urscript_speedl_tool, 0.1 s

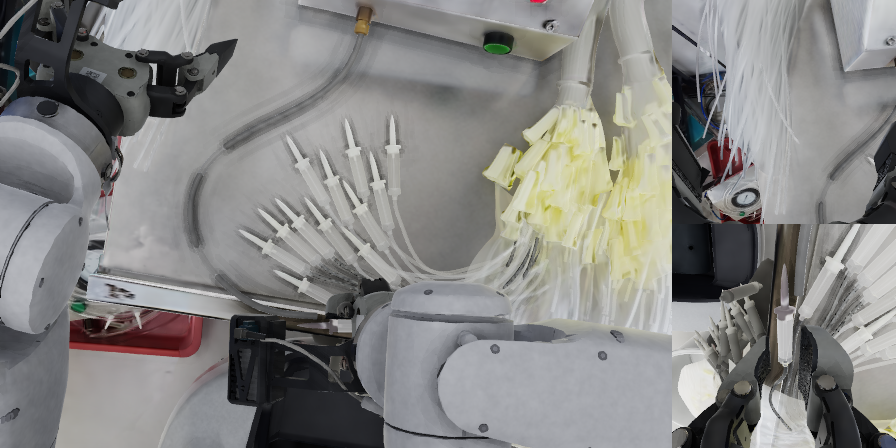R 18 705 -69, -22 98 1, 2 0 100, 20. L -143 599 185, 24 62 75, 95 1 -31, 121. Camera 754, 0 100 4, 100 0 0

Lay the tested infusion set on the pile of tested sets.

speedl(in_tool([0.002, -0.021, 0.034, 0.05, 0.05, 0.02]), a=5) # right
rq_move(214) # right
speedl(in_tool([0.000, 0.000, 0.000, 0.00, 0.00, 0.00]), a=5) # left
rq_move(0) # left
